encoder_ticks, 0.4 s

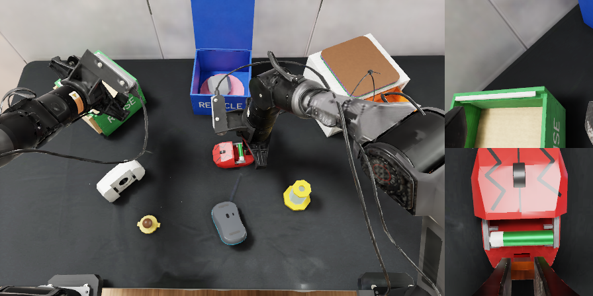R joints 34 123 -85 6 53 -64, 335 -44 41, -2 14 -99, 100 9 0, 15. L joints -4 91 -45 50 -12 -13, 429 243 187, 81 -21 -55, -49 -76 -43, 78. Camera -1 -5 718, 44 3 -90, 0 -100 -3
2440,3453,1077,2120,2653,1314,15,1999,3080,1536,2621,1914,1901,78

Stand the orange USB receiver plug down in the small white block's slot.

2381,3324,1091,2124,2770,1412,9,1999,3080,1536,2621,1914,1901,78
